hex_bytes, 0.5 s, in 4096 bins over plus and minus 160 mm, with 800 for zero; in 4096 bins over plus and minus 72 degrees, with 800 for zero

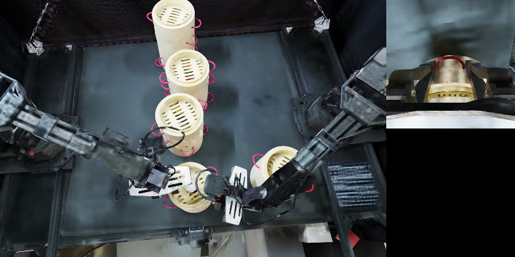R 60 748 80, -49 87 12, -24 0 -97, 41. L -77 674 84, 13 99 -1, -97 13 -18, 12. Camera 778, -2 93 37, 100 2 0

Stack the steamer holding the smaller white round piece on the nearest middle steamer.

800800800800800800FFF8207CF8547B17D9808FFF
